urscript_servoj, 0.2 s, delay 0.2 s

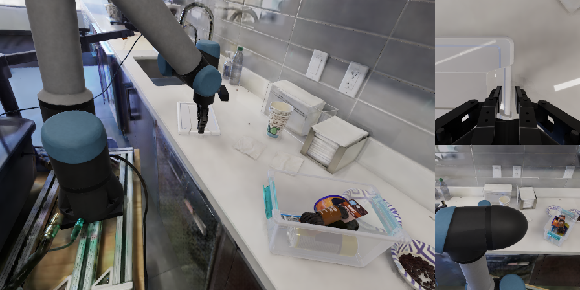R joints -169 -85 132 -136 -90 24, 373 207 33, 0 0 -100, -23 -97 0, 20. Camera 87 -486 478, 39 73 -57, 91 -39 12
servoj([-2.9536, -1.4878, 2.2990, -2.3804, -1.5715, 0.4231])
rq_move(195)

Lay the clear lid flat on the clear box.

servoj([-2.9527, -1.4767, 2.3019, -2.3918, -1.5715, 0.4241])
